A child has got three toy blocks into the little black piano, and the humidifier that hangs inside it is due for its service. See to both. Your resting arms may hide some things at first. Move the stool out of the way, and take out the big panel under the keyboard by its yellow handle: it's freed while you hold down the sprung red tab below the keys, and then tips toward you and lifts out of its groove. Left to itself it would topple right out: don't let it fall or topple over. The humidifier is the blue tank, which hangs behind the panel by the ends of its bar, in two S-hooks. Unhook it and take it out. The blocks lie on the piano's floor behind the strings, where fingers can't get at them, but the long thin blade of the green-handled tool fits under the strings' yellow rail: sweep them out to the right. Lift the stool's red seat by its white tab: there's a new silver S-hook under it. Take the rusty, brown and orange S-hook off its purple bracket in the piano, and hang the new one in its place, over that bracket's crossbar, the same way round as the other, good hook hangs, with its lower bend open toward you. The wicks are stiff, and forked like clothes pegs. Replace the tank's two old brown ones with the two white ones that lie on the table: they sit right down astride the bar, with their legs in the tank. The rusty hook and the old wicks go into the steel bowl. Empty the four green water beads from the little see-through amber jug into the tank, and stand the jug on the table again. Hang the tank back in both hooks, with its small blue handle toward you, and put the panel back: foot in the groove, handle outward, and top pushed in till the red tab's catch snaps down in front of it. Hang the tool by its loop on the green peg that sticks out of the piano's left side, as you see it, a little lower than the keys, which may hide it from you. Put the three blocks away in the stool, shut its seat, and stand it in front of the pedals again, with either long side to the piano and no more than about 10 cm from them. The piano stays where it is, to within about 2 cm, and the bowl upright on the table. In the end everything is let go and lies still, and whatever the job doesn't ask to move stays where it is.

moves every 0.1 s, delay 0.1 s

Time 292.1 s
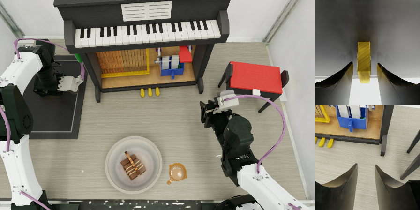C565 R543670333474516595597499526030 L387704358481598501499501400040

R506495470499489499500
R504500469497489499500 L500500500500500500460
R505502467496488500500 L500500500500500500460
R511498461497489500500 L500500500500500500473
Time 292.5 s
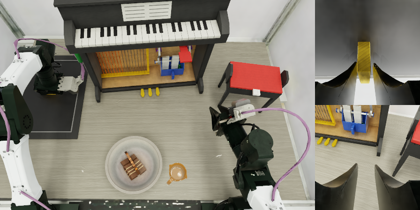C565 R548663324469510594595497532030 L387704358481598501499501400021

R506496468499490501500 L500500500500500500487
R494504479497489501500 L500500500500501500487
R487513489494490501500 L500500500500501500487
R489516494492492501500
